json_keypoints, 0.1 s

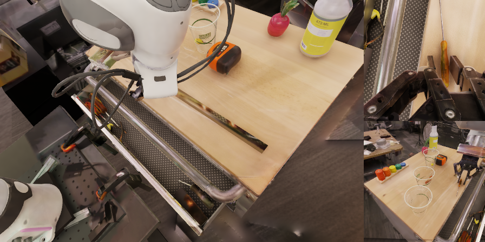R 426 7 15, -12 46 -88, 98 21 -3, 26. Camera 320 -372 451, 20 46 -86, 71 -68 -20
{"arm": {"points": [441.1, -48.3, 120.2, 403.5, 2.2, 15.5, 448.9, 11.7, 14.0]}}

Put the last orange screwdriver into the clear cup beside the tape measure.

{"arm": {"points": [458.0, -68.4, 109.7, 416.6, 7.0, 22.8, 462.6, 17.7, 23.0]}}
